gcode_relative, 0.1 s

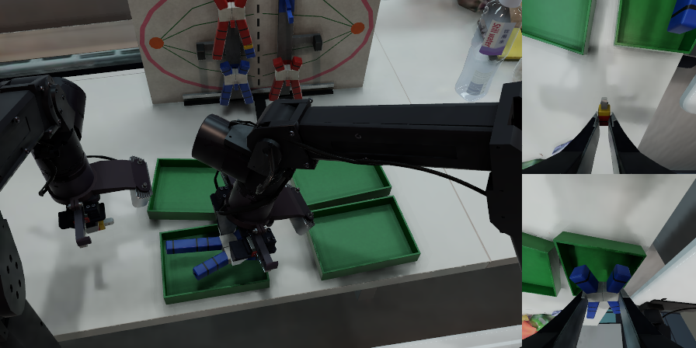R 223 102 63, -5 29 -96, -97 -23 -2, 41. L 287 304 73, -2 0 -100, -99 -13 2, 15. Camera -148 109 715, 60 -8 -79, -14 -99 0

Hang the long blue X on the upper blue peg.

T1 G91 G1 X5.6 Y-5.1 Z7.7 A3.9 B-3.3 C7.6 S0.0
T2 G91 G1 X0.0 Y0.0 Z0.0 A0.0 B0.0 C0.0 S0.0
